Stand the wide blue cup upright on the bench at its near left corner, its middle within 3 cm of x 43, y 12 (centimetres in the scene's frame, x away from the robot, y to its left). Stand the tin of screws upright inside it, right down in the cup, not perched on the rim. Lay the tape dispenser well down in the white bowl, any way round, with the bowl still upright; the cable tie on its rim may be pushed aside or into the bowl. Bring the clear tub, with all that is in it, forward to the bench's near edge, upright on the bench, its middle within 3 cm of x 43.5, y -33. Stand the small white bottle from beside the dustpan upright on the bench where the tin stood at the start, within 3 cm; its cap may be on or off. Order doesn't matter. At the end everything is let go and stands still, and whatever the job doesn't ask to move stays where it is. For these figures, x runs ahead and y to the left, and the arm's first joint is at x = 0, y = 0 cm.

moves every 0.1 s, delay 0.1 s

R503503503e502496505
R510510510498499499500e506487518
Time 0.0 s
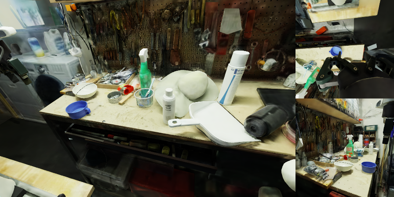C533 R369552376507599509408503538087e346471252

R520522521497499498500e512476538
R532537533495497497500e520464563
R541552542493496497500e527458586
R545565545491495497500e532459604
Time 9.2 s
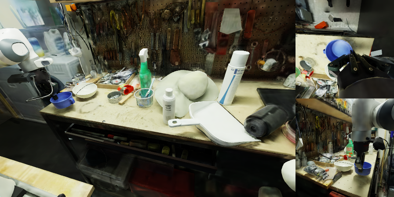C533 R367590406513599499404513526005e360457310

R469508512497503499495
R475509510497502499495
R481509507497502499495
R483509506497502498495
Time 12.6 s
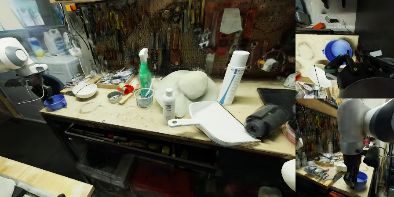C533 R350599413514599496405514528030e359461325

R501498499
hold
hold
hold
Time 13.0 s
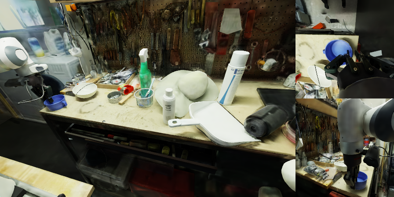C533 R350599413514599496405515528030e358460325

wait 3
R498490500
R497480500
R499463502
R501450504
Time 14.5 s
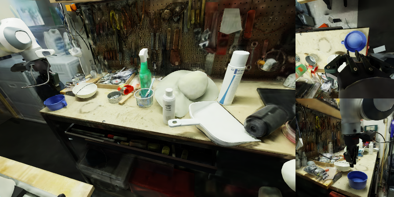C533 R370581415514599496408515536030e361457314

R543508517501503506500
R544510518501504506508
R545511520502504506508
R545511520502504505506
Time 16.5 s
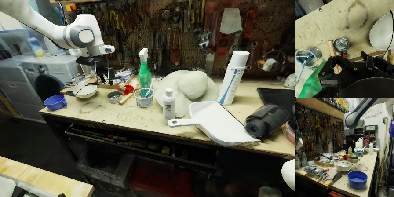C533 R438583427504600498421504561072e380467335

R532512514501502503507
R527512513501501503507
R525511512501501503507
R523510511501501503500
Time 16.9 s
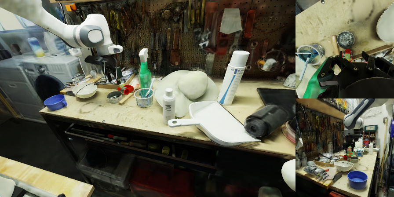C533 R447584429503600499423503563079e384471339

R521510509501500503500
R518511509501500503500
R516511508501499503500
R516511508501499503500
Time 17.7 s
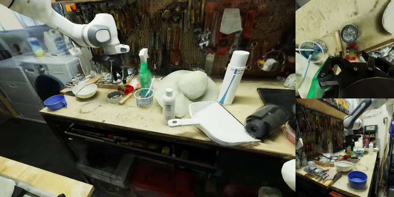C533 R455584431502600499425503566079e388474342

R506510505501498503500
R505510505501498503500
R505510504501498503500
R505510504501499502500
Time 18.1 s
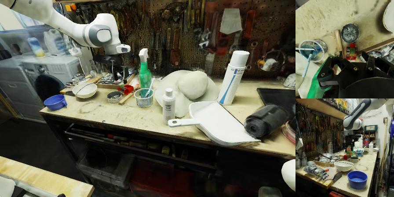C533 R455585431502600499425502566079e388475342

R505509504
R504507503
R502504503
R501500502
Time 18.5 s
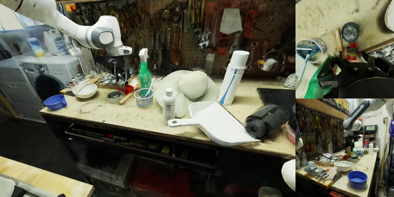C533 R456587432500600499424501565079e390477344

hold
R500498500
hold
R499499499
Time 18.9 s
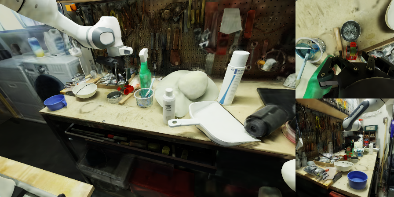C533 R457587433500600499424500565079e390477344

R499499498
R499499498
R499499498
R499499499
R499499499
R499499499
R499499499
R499499499
R499499499
R499499499
R499500499
R499500499
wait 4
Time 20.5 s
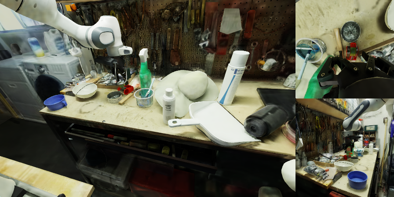C533 R457587432500600499424500565079e390477344

hold
R495509502500499500500
R491518503500498500500
R491530502
R494539503
R498538503
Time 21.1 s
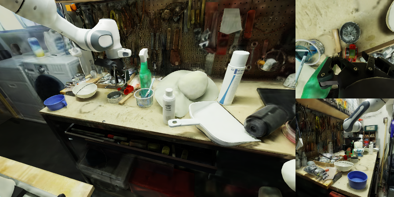C533 R454591432500600500423500564079e389477344

R501534504
R502523505
R502513506
R502507506
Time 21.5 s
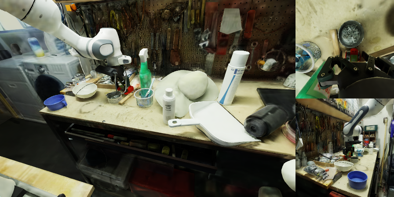C533 R454599431501600499423501564079e390479346

R502504506
R502504506501499501460
R502504506501499501460
R502503505500499501460
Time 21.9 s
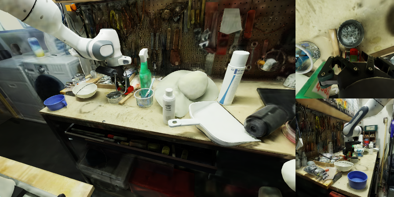C533 R454600432501600499423501564072e390480347

R503502503500500501460
R502501501500500500460
R501501499500500501460
R500501498499500501460
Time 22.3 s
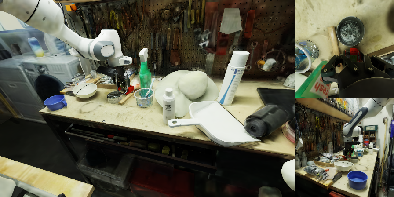C533 R454600433500600500423500564056e391481348

R499501498499500500460
R499501498
R498501498
R498501498
R498501498
R498488498
R498475498
R499465498
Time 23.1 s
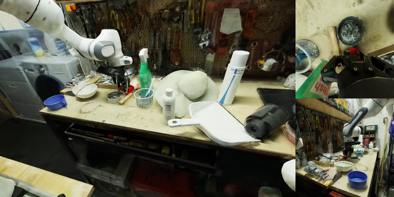C533 R455600433500600500423500564056e391481347

R499457499
R499463498
R498472496
R498482495
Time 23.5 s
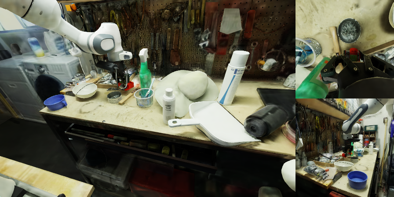C533 R455593434499600500423499564056e391479346

R498488495
R499490495
R499490495
R499490495
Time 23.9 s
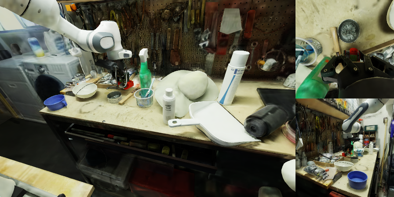C533 R455592434499600500423499564056e390478345

R499491495
R498494495
R499498496
R499501497
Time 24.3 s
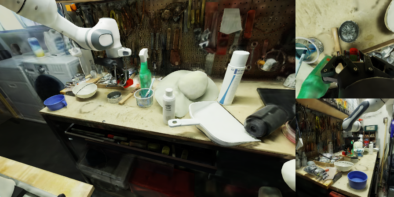C533 R454589434500600500422500563056e390477344

R500503498
R501502500
R501501501
R501500502
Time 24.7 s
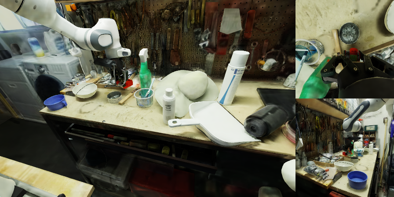C533 R454589432500600499423501564056e389477344

R501500502
R501500502
R502500502
R502500502
R502500502
R501500502
R501500502
R501500502
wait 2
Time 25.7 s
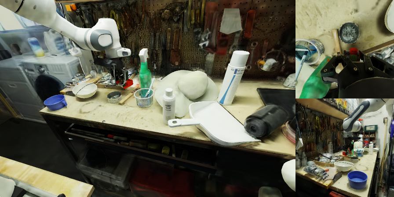C533 R454589433500600499423501564056e389476344

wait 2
R493494500
R485487500501500500490
R471485498502500499490
R459485495
R451487492
R447489490502500499490
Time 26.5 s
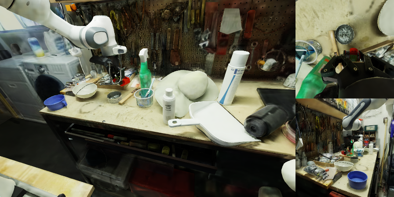C533 R448586434501600501423501564056e386474342

R446490489
R447491488502500499490
R448491487
R448491487502500499490
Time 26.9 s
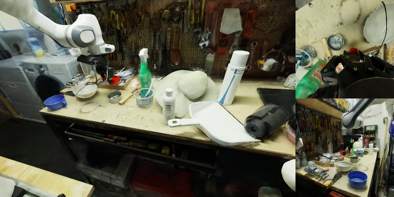C533 R433583434502600502423501563056e379468337

R449491488503500498490
R449491489503500498490
R449490488503501498490
R450490489
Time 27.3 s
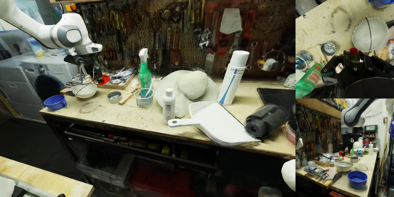C533 R418581432504600504422501563056e374464331

R451490489
R452490489502500499490
R453490490
R458504491502500498490
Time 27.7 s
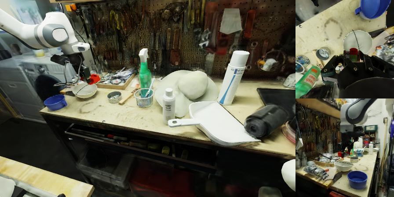C533 R403579431505600506422500563056e369461326

R463518491
R473523492
R485529494
R494529497
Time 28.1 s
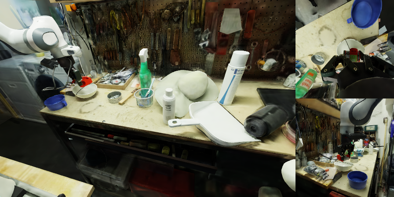C533 R392582429507600507422501563056e367460324

R500529500
R501528502
R502525503
R502521503
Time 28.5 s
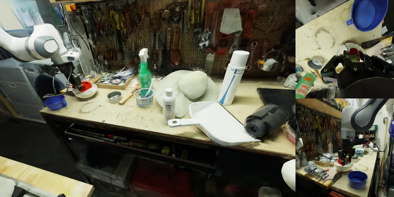C533 R390589428507599507422501563056e367461326

R503517503
R503514502
R503513502
R503514501
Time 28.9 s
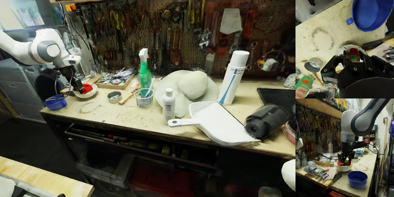C533 R390593428507599507422501563056e368462329

R503514501
R503512501
R503510501
R503508501
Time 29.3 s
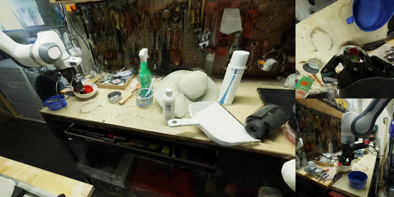C533 R390596428507599508422500563056e368463330

R502507500
R502506500
R502506500
R502506500
R502505500500501500514
R501504500500501500510
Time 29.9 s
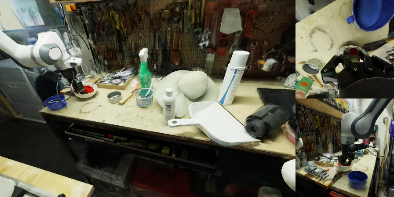C533 R391596428507599508423500563056e368463331

R500503500500500500510
R499502501500500501505
R497501501
R497500501
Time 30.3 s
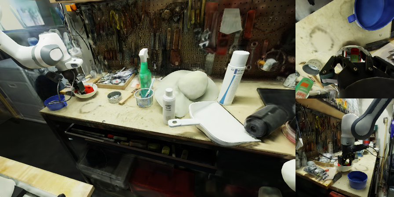C533 R392597428507599508423501564066e369463331

R497500501
R497500501
R497500501
R497500501
R497500501
R497500501
R498500501
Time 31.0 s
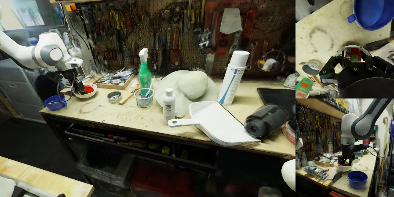C533 R392597428507599508423500564066e369463331

hold
hold
hold
hold
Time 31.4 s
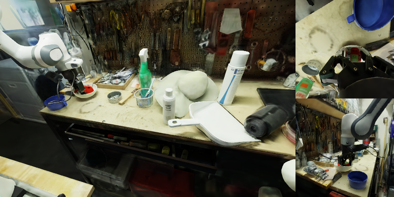C533 R391597429506599508423500564066e369463331

hold
hold
R499480498
R498460496
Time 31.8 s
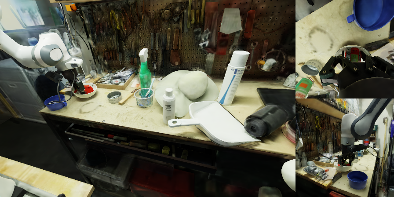C533 R391597429506599508423500564066e368463331

R501440493
R507424488
R524434483499502499500
R539451479498503500500
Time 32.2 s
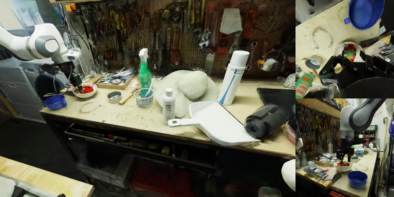C533 R390585430505600508422499563066e367461326

R544471479497504500500
R550490480497504501500
R552500483497504501500
R552506485497504501500
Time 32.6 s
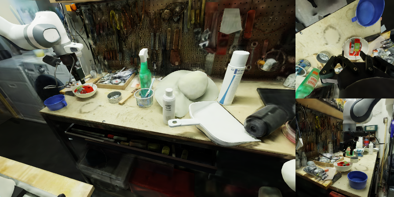C533 R400578426505600508424499565066e368459320

R553509487496504501488
R554511489496504501488
R553511491497504501490
R554511491497504501490
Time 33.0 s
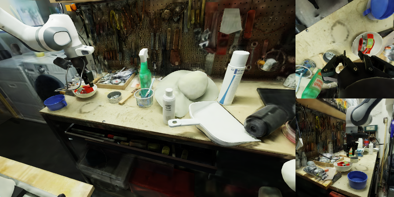C533 R413582423503600505426499567054e371461323

R555510491497504501490
R555510491497504501493
R552509491497503501494
R547507492497503501494
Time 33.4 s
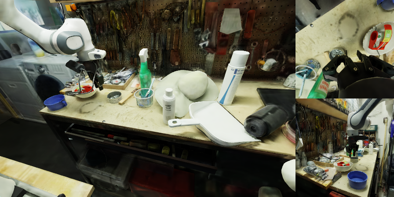C533 R427587421502600504428499569044e376463328

R540505492497503501494
R529501494497502500500
R525499493497502500494
R522497493498502500494
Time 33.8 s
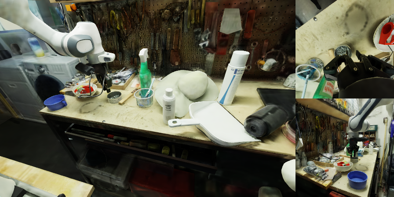C533 R436590420501600502429499571037e380466332

R522496492498502500495
R522496491498502500500
R521496491498502500500
R520496491497502500500
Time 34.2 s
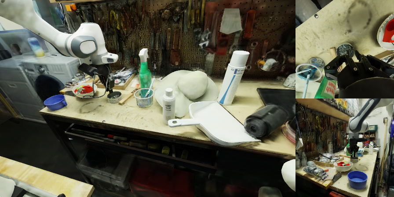C533 R439592420500600502430499571032e381467333

R520496492497502500500
R520496492497502500500
R517495492
R514494492
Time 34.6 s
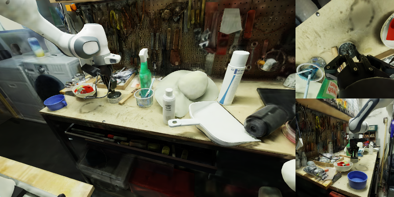C533 R442593420500600501430499572032e383468335

R511493492
R510492492
R510492492
R509492493
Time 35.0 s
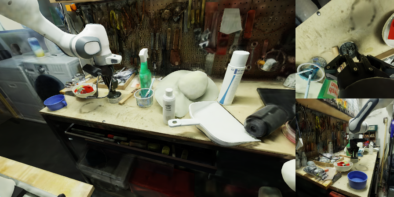C533 R444593419500600500431499572032e383468335

R506494495
R502496497
R499498498
R498499499
